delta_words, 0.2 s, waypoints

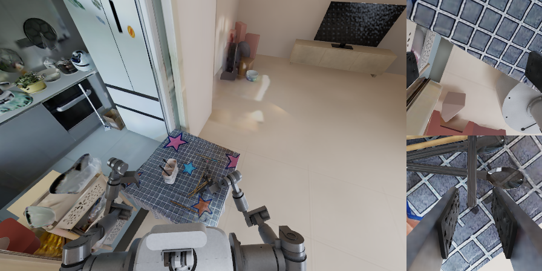R 82 1168 520, -16 94 31, 87 -1 49, 27. L -524 1096 501, 0 100 0, 100 0 4, 94. Camera 1257, 0 74 67, 100 1 0

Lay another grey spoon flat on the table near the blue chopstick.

R left 1 down 2 near 3 tipnear 1 cw 1 open 1 L right 0 tipaway 0
